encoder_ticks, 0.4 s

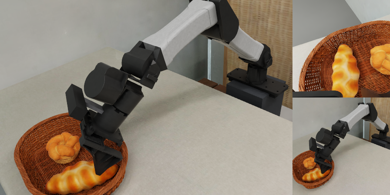R joints 2 142 128 -31 17 16, 618 -17 73, 68 -27 -68, -37 -93 1, 73. Camera 792 459 548, -48 -68 -55, -77 63 -11
2071,3665,3501,1690,2245,2235,73

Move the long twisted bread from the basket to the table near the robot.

2058,3716,3533,1710,2231,2221,73
